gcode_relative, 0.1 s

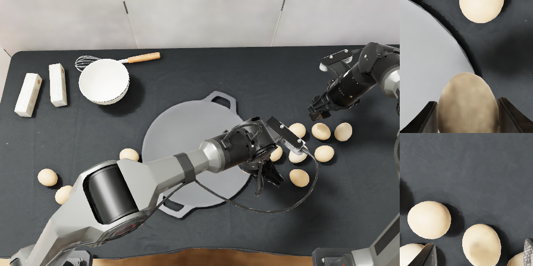R 377 -304 88, 0 17 -98, 45 -88 -15, 59. L 241 -113 89, 11 -8 -99, -70 -71 -2, 41. Camera -2 -8 866, 38 2 -92, -1 -100 -2

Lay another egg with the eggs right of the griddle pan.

T1 G91 G1 X0.0 Y0.0 Z0.0 A0.0 B0.0 C0.0 S58.5
T2 G91 G1 X-3.3 Y-13.4 Z-11.2 A-0.2 B0.0 C-1.7 S35.1
